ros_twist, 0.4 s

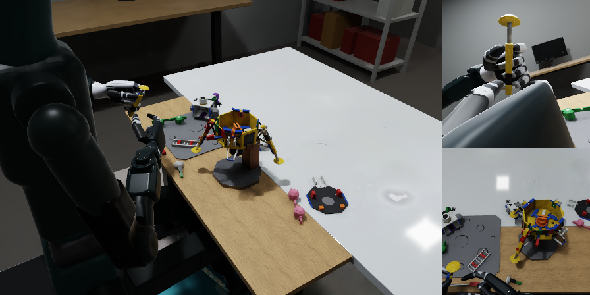R 268 180 165, 5 94 32, 96 5 -28, 34, tips -29 54 215, -22 103 208, -28 67 143, -46 80 131, -69 90 130. L 273 192 226, 26 -94 20, 96 22 -19, 11, tips 9 78 217, 3 111 213, 16 74 153, 34 84 140, 58 94 142. Camera -34 -789 747, 42 69 -58, 85 -52 -1

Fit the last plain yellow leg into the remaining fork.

right_twist: {linear: {x: -0.012, y: 0.009, z: 0.023}, angular: {x: -0.01, y: 0.01, z: 0.04}}
right_gripper: {position: 0.041}
right_thumb: {thumb_x: 0.000, thumb_y: 0.000, thumb_z: 0.000}
right_index: {index_x: 0.000, index_y: 0.000, index_z: 0.000}
right_middle: {middle_x: 0.000, middle_y: 0.000, middle_z: 0.000}
right_ring: {ring_x: 0.000, ring_y: 0.000, ring_z: 0.000}
right_little: {little_x: 0.000, little_y: 0.000, little_z: 0.000}
left_twist: {linear: {x: 0.000, y: 0.000, z: 0.001}, angular: {x: 0.00, y: 0.00, z: 0.00}}
left_gripper: {position: 0.000}
left_thumb: {thumb_x: 0.000, thumb_y: 0.000, thumb_z: 0.000}
left_index: {index_x: 0.000, index_y: 0.000, index_z: 0.000}
left_middle: {middle_x: 0.000, middle_y: 0.000, middle_z: 0.000}
left_ring: {ring_x: 0.000, ring_y: 0.000, ring_z: 0.000}
left_little: {little_x: 0.000, little_y: 0.000, little_z: 0.000}
